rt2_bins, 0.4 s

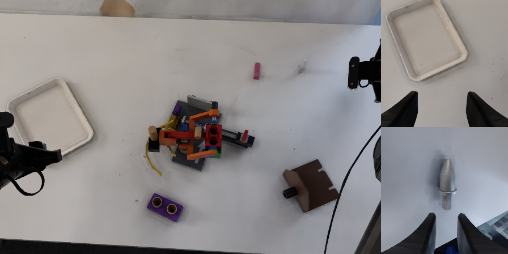R 585 -478 51, 55 -15 -82, 84 3 55, 20. L 227 330 242, 56 11 -82, 17 -99 -1, 47. Camera -1 -14 873, 43 4 -90, 6 -100 -2

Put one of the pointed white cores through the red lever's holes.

0 137 126 115 128 128 128 204 128 128 128 129 129 127 137
